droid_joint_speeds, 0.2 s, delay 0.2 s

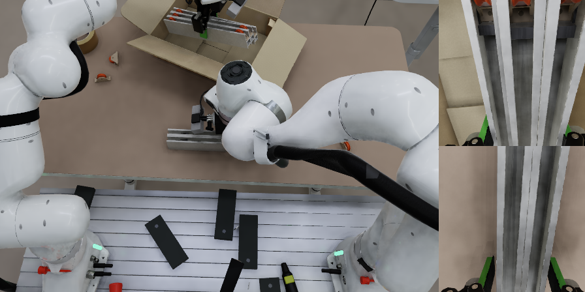R joints 70 0 -18 -139 -3 138 -38, 301 -40 22, 0 -3 -100, 100 6 0, 62. L joints 6 46 -55 -69 35 101 72, 638 52 128, -2 -4 -100, -91 42 0, 65. Camera -196 -9 1026, 43 1 -90, 4 -100 0

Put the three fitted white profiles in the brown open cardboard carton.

[0.00, -0.16, 0.04, 0.10, -0.12, -0.22, 0.18, 0.49, 0.00, 0.00, 0.00, 0.00, 0.00, 0.00, 0.00, 0.72]
